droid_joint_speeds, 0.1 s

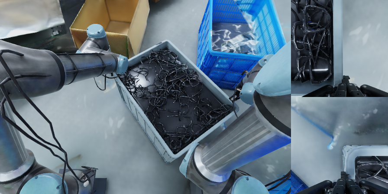R joints 53 -75 131 -146 -90 -71, 424 -459 355, 1 0 -100, -56 83 0, 0. L joints 69 -58 103 -135 -90 -55, 606 217 351, -1 1 -100, -56 83 1, 0. Camera 52 -19 1126, 45 3 -89, 1 -100 -3

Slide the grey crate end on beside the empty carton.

[-0.03, -0.04, 0.06, -0.02, 0.02, 0.05, 1.00, 0.02, 0.04, -0.08, 0.06, -0.04, 0.08, 1.00]
